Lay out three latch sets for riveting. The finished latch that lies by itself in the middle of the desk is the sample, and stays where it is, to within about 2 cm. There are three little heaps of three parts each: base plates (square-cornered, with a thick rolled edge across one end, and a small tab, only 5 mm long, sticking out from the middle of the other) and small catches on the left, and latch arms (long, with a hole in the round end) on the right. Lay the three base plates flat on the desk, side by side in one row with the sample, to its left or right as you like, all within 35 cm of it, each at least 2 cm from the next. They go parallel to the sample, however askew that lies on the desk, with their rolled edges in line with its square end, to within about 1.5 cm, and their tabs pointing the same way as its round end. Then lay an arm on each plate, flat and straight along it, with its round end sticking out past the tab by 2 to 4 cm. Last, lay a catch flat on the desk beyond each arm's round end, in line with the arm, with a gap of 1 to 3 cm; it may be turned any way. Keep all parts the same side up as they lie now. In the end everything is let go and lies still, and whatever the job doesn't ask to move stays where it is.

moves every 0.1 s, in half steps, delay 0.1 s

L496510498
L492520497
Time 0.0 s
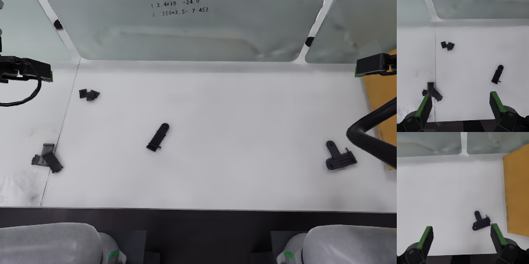C565 R593613338500588548600501498090e576569188 L411615337502589546600497500091e427569189

L481546491488500495500
L469568486479502491500
L456598479455504483500
L448620474434506477500
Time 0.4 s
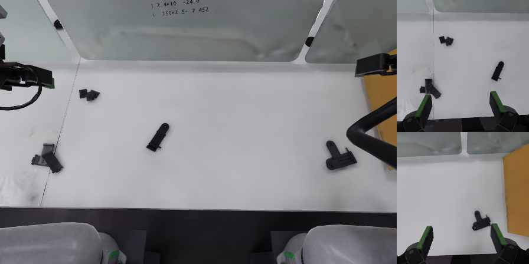C565 R593613338500588548600501498090e576569188 L409624335507592539600493500091e426565194

L440636474418508472500
L434640479410508468500
L437634488422534479500
L444626498441562488500
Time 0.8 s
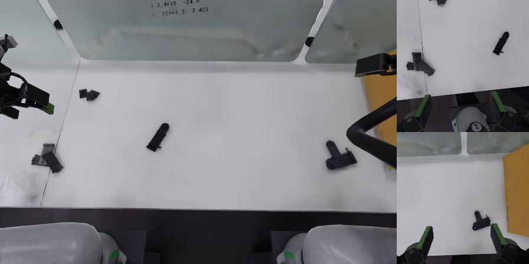C565 R593613338500588548600501498090e576569188 L401645327521598501598479501091e421552214

L456602503464584495500
L462578501478596500500
L466558496488600501494
L468546496494602500494
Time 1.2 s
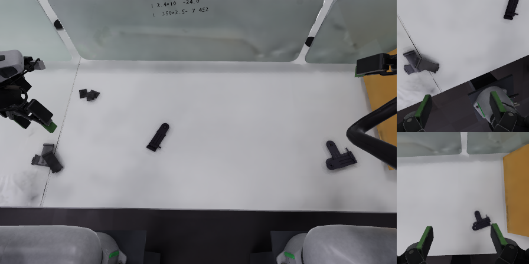C565 R593613338500588548600501498090e576569188 L396661327518596477589475463090e417544238

L468544496498604500493
L468548498500604500500
L472552496502604500495
L475556494502604500500
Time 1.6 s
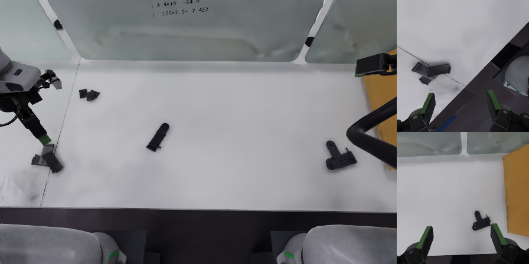C565 R593613338500588548600501498090e576569188 L391668326503595470559474424082e416543246

L477558492500604500500
L479558491500606500500
L479558491500606498500
L481556493500606498500
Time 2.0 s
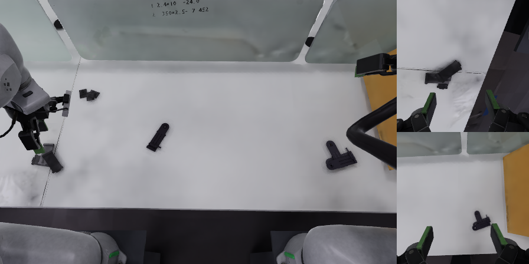C565 R593613338500588548600501498090e576569188 L387677325488595473513474404079e416543249

L481556493500604498494
L483556493500604498494
L485562493500604498493
L485566491500602498500
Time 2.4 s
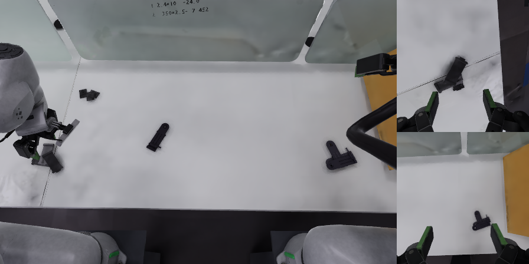C565 R593613338500588548600501498090e576569188 L384686324475595482463474411073e415543251

L485574491500588498500
L481582489500574498500
L483574491498548498500
L487566493498528498500
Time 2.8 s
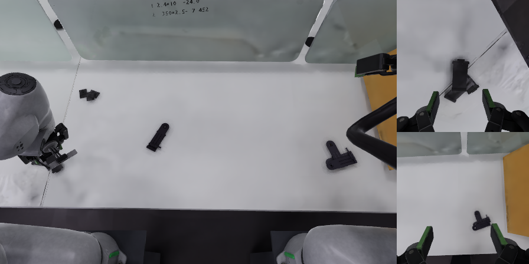C565 R593613338500588548600501498090e576569188 L382697322471596494432475432071e415544257

L490542499498516498500
L490522505498508500500
L489506509
L489498511
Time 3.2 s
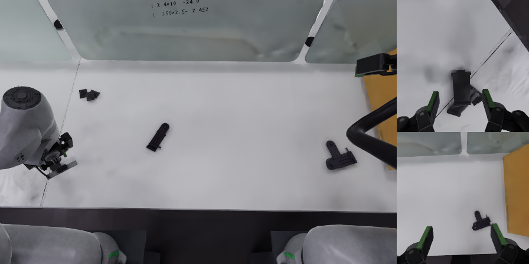C565 R593613338500588548600501498090e576569188 L382703321472596493428474436071e415545265

L491496511
L493496511
L494496506
L496498504
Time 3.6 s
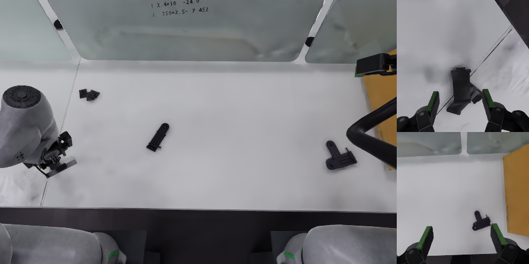C565 R593613338500588548600501498090e576569188 L381702322471596494428474436071e415545266

hold
hold
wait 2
L497510490508502495500
L499518484515504491500
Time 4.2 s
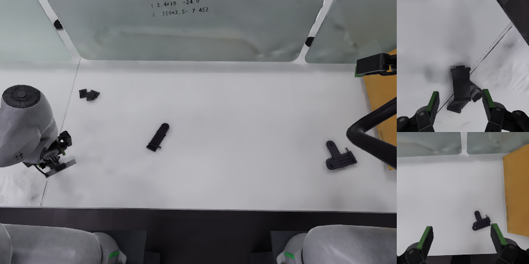C565 R593613338500588548600501498090e576569188 L381702323471596495426475437071e414545267

L497528480513502491478
L501534480508498493478
L503534490504496496481
L504534498502496498492
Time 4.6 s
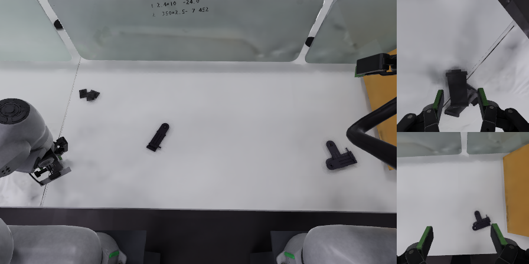C565 R593613338500588548600501498090e576569188 L379706320475597502424481438049e413546270

L500528504
L496522504
L496514506
L498506506
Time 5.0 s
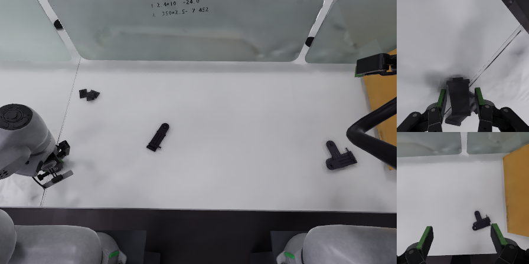C565 R593613338500588548600501498090e576569188 L379709320476597501423482438049e412548275

L500502506
L502500504
L502500504
L502500504
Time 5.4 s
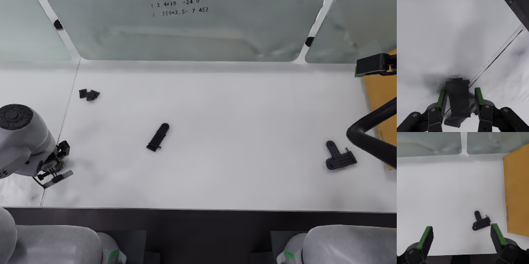C565 R593613338500588548600501498090e576569188 L379710320476597501424482437049e412549277

L502500504
hold
hold
hold
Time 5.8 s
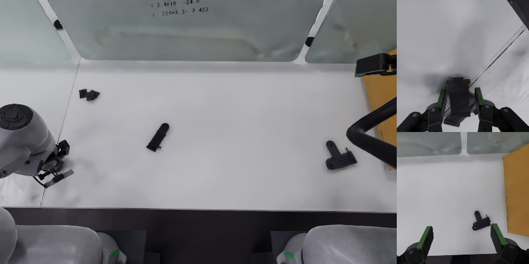C565 R593613338500588548600501498090e576569188 L379710320476597502425482436049e412549277

hold
hold
hold
hold
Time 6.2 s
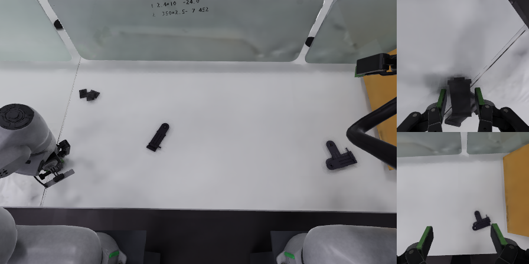C565 R593613338500588548600501498090e576569188 L380710320475597502425482437049e412549277

hold
hold
L498500500498500500460
L498500498498500500460
L498500498498500500460
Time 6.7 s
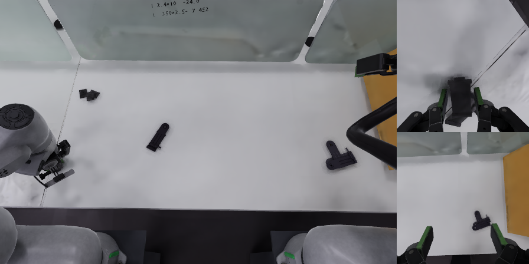C565 R593613338500588548600501498090e576569188 L379710321475597502425482437036e412549277

L500502498498500500464
L500502498498500500466
L500502498498500500466
L500502498498500500466
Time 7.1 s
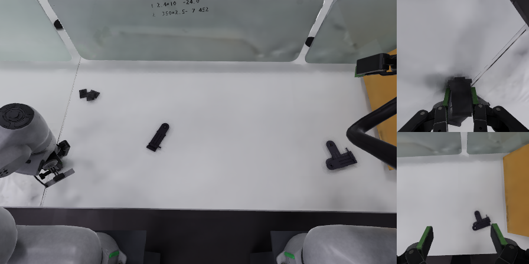C565 R593613338500588548600501498090e576569188 L379710321476597502425482436034e413549277

hold
L500502496
L500502496
L500500496
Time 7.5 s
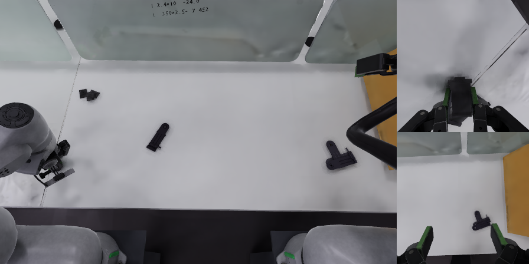C565 R593613338500588548600501498090e576569188 L379710321476597501425482437034e413549277

L500500496
L500500496
L500500496
L500500496
L500500496
L500500494
L500492494
L500482494
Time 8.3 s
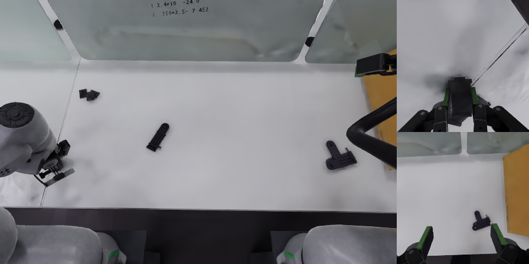C565 R593613338500588548600501498090e576569188 L379710321475597501425482437034e413549277

L500464494
L502446494
L532428500
L563418506506498498490
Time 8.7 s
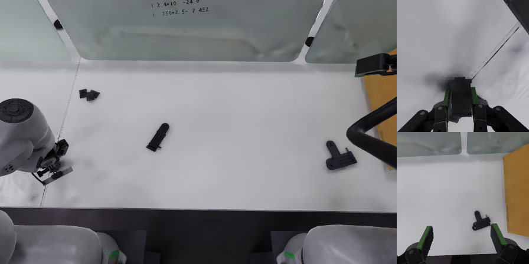C565 R593613338500588548600501498090e576569188 L379707321474597498425479437034e414547271

L613424512508478495490
L651434515508460493490
L666448516509436491490
L664462516509416489490
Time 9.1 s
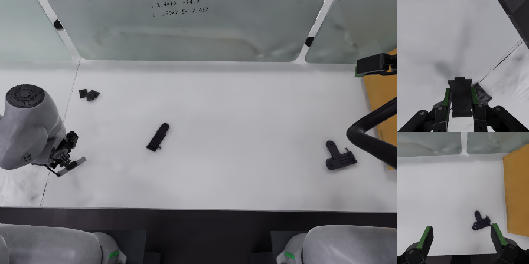C565 R593613338500588548600501498090e576569188 L397699323478597495436481425034e416544259

L649474515509402489490
L638480516511396491490
L628484521512392493490
L626488527512392493490
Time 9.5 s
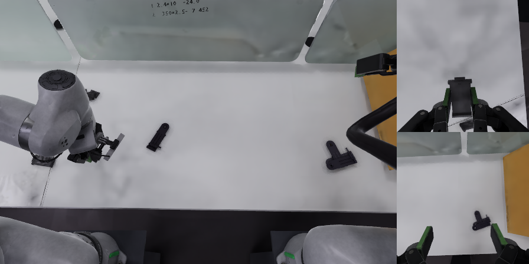C565 R593613338500588548600501498090e576569188 L420697324488599489479487403034e420543256

L624492529514390495490
L625496531514390495490
L625502533514390497490
L627506537516390499490
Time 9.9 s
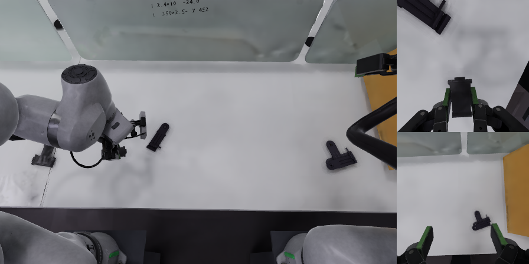C565 R593613338500588548600501498090e576569188 L440696325497599489532491406034e424543258

L627512539518392501490
L629516541518394501490
L639524542516408501490
L649532543514420501490
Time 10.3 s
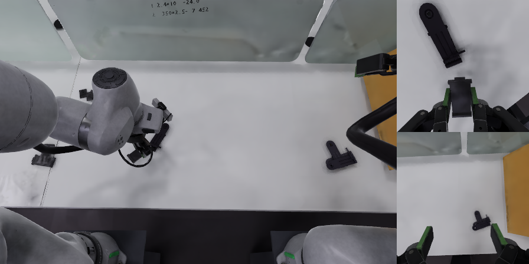C565 R593613338500588548600501498090e576569188 L459698328499600495575497433034e431545264

L642544544512444499490
L630554545510464499490
L589556542508480499490
L557554540506488500490
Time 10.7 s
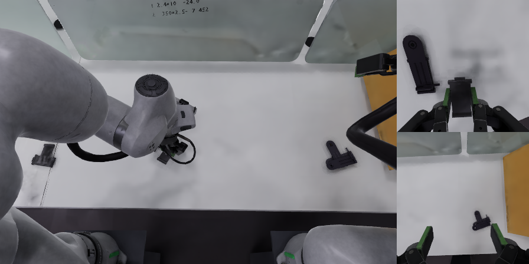C565 R593613338500588548600501498090e576569188 L479705329499600497587499450034e440548273

L527536538506492500490
L513518535508494497490
L506502532510494497490
L504492530510494497490
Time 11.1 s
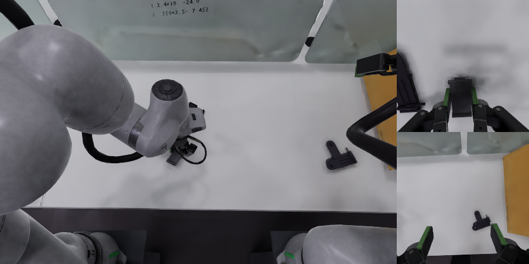C565 R593613338500588548600501498090e576569188 L482711330499600496588499452034e446551280

L504490528510496497490
L504488528510496497490
L500490522508496497490
L497492516
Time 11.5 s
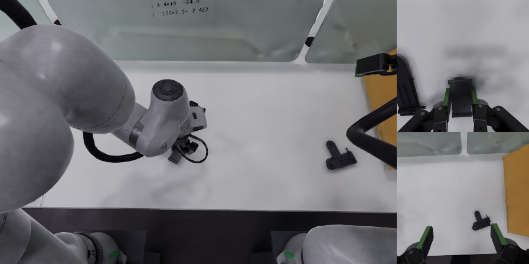C565 R593613338500588548600501498090e576569188 L483710333500600499588500453034e446552280

L495496508
L494496504
L496496500
L498498498
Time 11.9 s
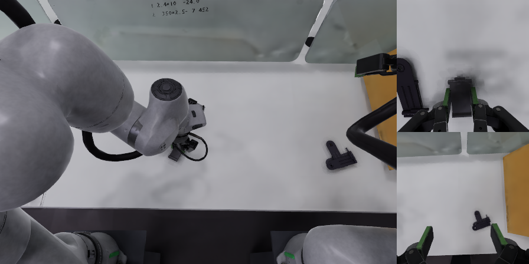C565 R593613338500588548600501498090e576569188 L483710334500600500589500454034e445552280

hold
hold
hold
hold
L498498496
L498498496
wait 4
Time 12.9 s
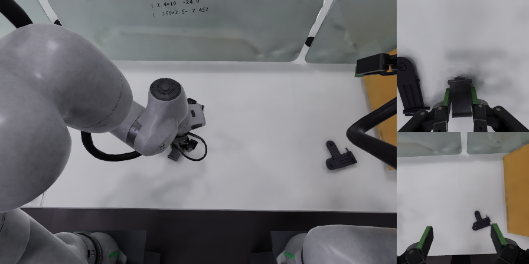C565 R593613338500588548600501498090e576569188 L482709334500600500589500454034e445551280

hold
L500508500
L498514500
L498514500
L498512502
L500510504500502500517
L502510504500502500517
L504510504500502500517
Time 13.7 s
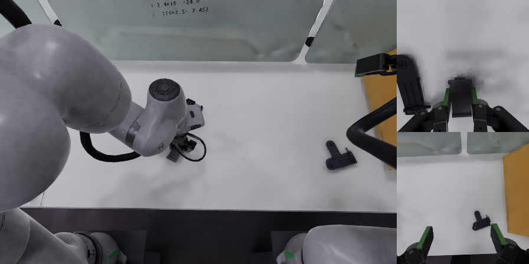C565 R593613338500588548600501498090e576569188 L482709333500600500589500454040e445551280

L504508504500502500510
L504500504
L502492504
L502474504
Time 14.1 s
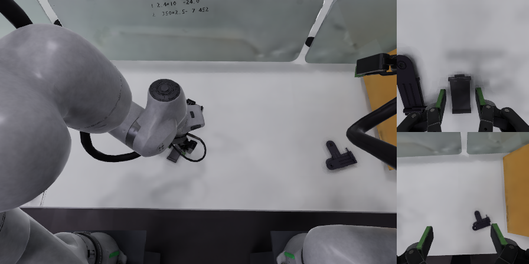C565 R593613338500588548600501498090e576569188 L482709333500600500589500454051e444551279

L502456504
L484442503
L466434498
L423434495496498502500
L389440490496496502500
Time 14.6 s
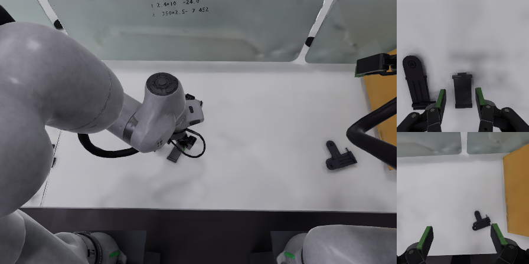C565 R593613338500588548600501498090e576569188 L479703335500600501589500454051e440548275

L355448486492492503506
L336452482490486505506
L328460480486482505509
L330464480486478505500
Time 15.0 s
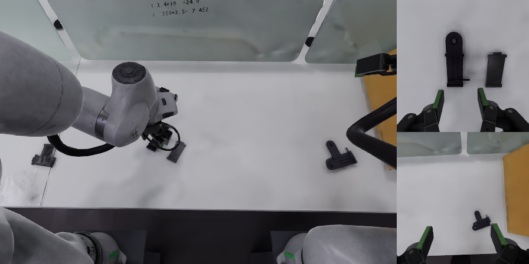C565 R593613338500588548600501498090e576569188 L457698336498600498592501460058e432545267

L332470482484476503506
L334474482484476503500
L336480484482476503506
L337486486482476503500
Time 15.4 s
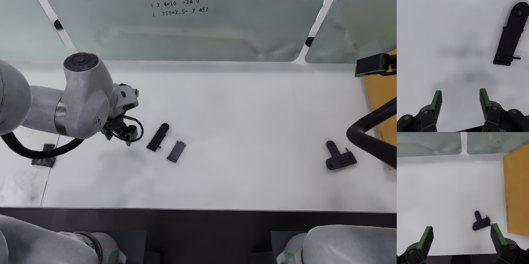C565 R593613338500588548600501498090e576569188 L430695334496599490596501473064e425544263

L339490489482474501506
L337494494482474501500
L335502498482476501500
L334510500480480501500
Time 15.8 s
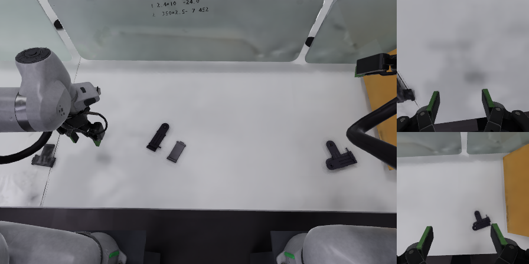C565 R593613338500588548600501498090e576569188 L405694333498599484599500487070e420544264

L336520500482484501500
L338528502484490501500
L362538502488494501500
L384546504490498499500
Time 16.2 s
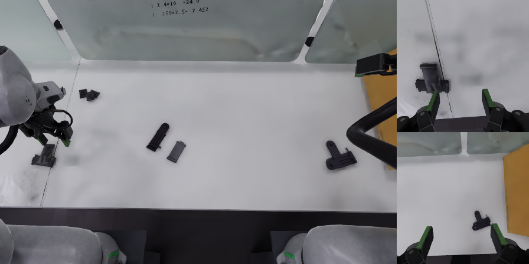C565 R593613338500588548600501498090e576569188 L381697332498598479600501495070e416547273

L424548507494500498500
L453548511
L479536512
L491520513
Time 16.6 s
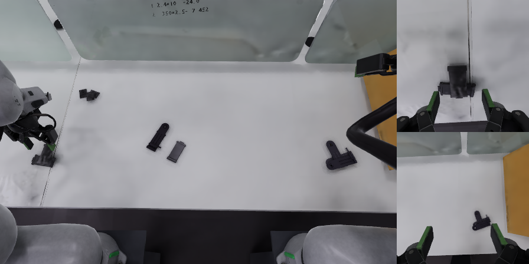C565 R593613338500588548600501498090e576569188 L371703331497597476600502495070e414550281

L497508512
L499502512
L501500512
L503500510
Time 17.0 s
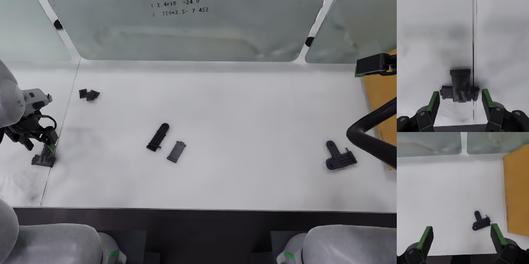C565 R593613338500588548600501498090e576569188 L370704332497597476600502494070e414551284

L503500508
L502500504
hold
hold
